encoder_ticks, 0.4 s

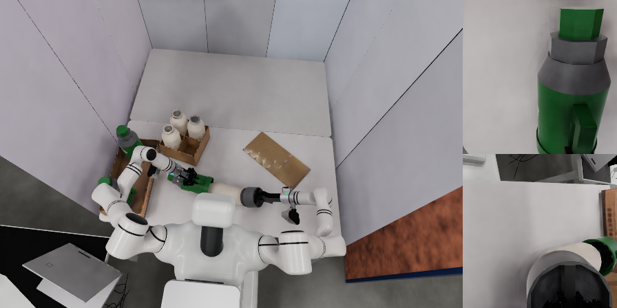R joints 12 97 -92 -62 -87 -79 -10, 293 -168 100, 15 76 -63, 15 61 78, 13. L joints -31 -92 104 73 -79 -76 -94, 340 136 121, 3 -53 -85, 97 -18 15, 16. Camera -128 -49 1354, 46 2 -89, 9 -100 2
2182,3150,1000,1348,1055,1155,1937,13,1697,1005,3237,2881,1154,1180,976,16

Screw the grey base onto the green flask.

2194,3206,961,1274,1002,1216,2026,0,1698,1003,3247,2912,1175,1184,945,0
